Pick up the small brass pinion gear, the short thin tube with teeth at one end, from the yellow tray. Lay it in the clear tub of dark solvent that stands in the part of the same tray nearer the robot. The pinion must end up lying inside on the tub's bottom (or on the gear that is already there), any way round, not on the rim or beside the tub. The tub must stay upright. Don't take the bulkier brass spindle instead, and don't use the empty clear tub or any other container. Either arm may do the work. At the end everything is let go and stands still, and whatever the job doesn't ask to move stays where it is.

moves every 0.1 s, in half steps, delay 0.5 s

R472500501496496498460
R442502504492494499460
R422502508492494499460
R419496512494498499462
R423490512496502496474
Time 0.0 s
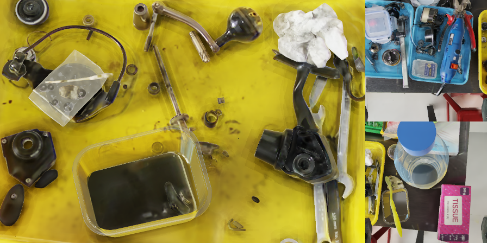C569 R579616305502588548600500497098 L404617311502590544600500496098

R425490515496502496492
R426494519496504496500
R426496521496504498500
R426500523496504498500
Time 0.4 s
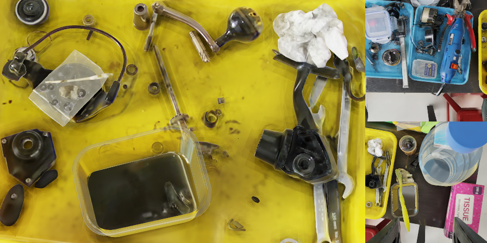C569 R567618305499591541600499506029 L404617311502590544600500496098

R426502525498502498500
R424504528498502498500
R427510529496502498500
R427512531496500500500
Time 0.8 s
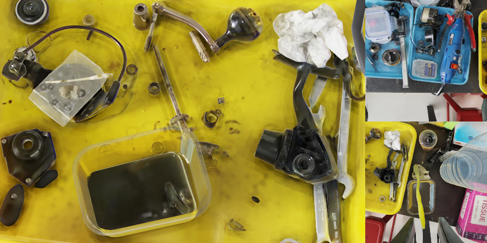C569 R553620307499594534599497512022 L404617311502590544600500496098

R427516533496500500500
R429520535496498500500
R429524537496498498500
R431528537494496499500
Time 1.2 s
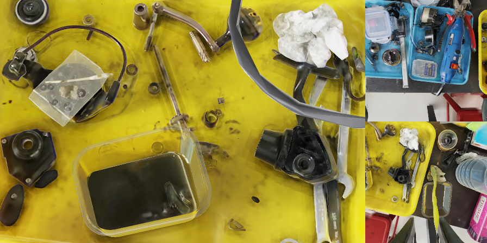C569 R539624311500596529599495516022 L404617311502590544600500496098

R433532539494496501500
R436536540494496501500
R437538538494494501500
R437544538494492503500
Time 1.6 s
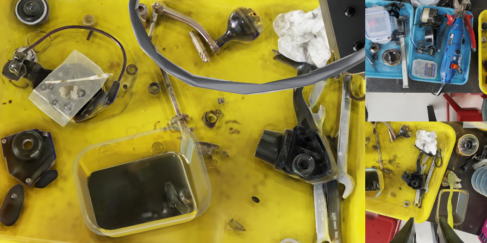C569 R528630317500597523598495520022 L404617311502590544600500496098

R441548538492492503500
R443550538492492503500
R447556537492490503500
R451560535492488503500
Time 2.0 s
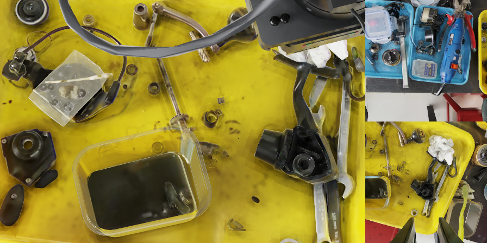C569 R518638324503598518597493524022 L404617311502590544600500496098

R453560535490486503500
R457564534492486503500
R463568532492486503500
R470564525492486503500
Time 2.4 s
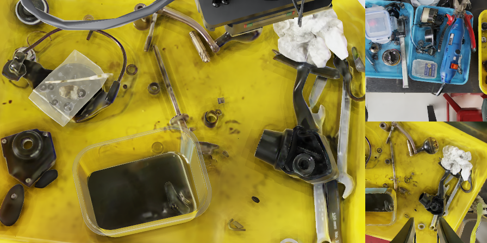C569 R511649330504599512596493527022 L404617311502590544600500496098

R474542521494488505500
R480534520496490504500
R484528518498492504500
R487528513498494504500
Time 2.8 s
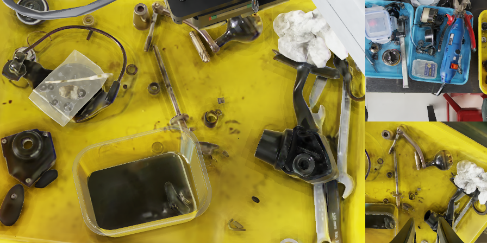C569 R507662336505600505594494533022 L404617311502590544600500496098

R487528511498494504500
R487524511498494504500
R491524509496496502500
R491524509
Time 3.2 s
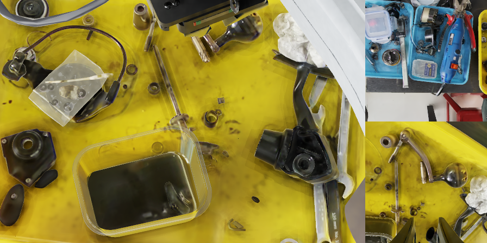C569 R504670338505600502593495538022 L404617311502590544600500496098

R491518509498496504500
R493514509
R493516509
R495516509
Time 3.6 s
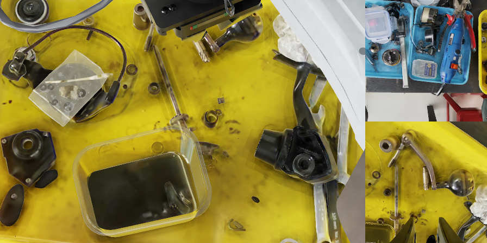C569 R503674339505600500592495540022 L404617311502590544600500496098

R497514506
R498512502
R500512502
R500512502
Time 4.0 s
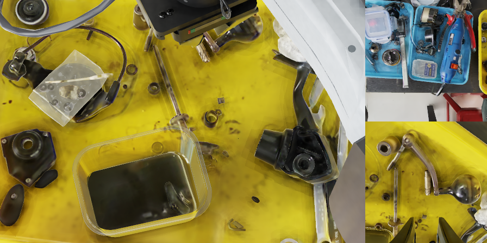C569 R502676339505600500591496541022 L404617311502590544600500496098

R500512502
R500512502
R502510500
R502506502
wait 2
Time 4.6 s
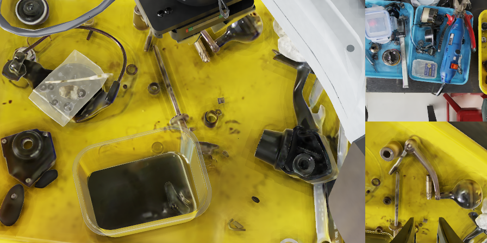C569 R502676340504600500591497542022 L404617311502590544600500496098

hold
hold
R494512497
R487522493
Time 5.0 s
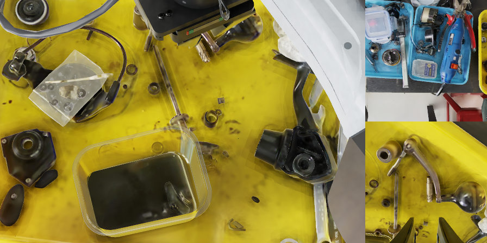C569 R502678340504600499591497542022 L404617311502590544600500496098

R489520487
R491510491500498500500
R495506494
R498504496
R497500494
R494494499
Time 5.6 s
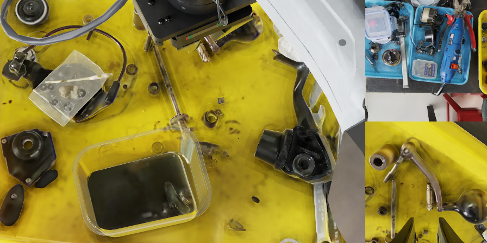C569 R502682340504600498591497542022 L404617311502590544600500496098

R494490497
R492486497
R494486497
R492482499
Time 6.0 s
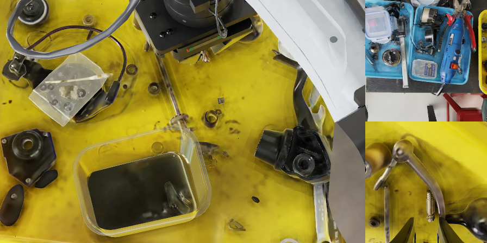C569 R502687340505600497591497542022 L404617311502590544600500496098

R492476499
R492476499
R492476499
R492476499
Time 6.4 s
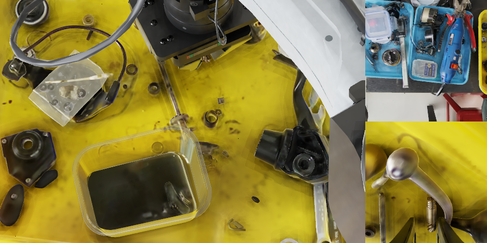C569 R502690339505600496591497542022 L404617311502590544600500496098

R492476499
R494476499
R496478500
R498478502
R496480502
R498484502
R498492502
hold
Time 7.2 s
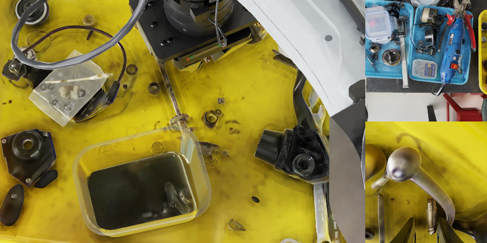C569 R503690339505600497591497542022 L404617311502590544600500496098

hold
hold
R500508498
R500514498500498498500
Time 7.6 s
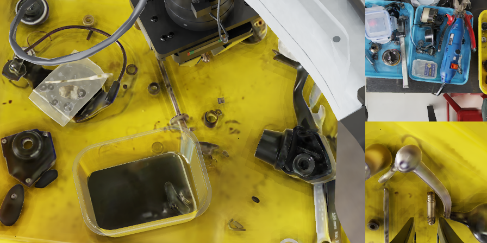C569 R502687340503600499591497542022 L404617311502590544600500496098

R500520496
R500522496
R499518494498496498500
R499516494
R500516496
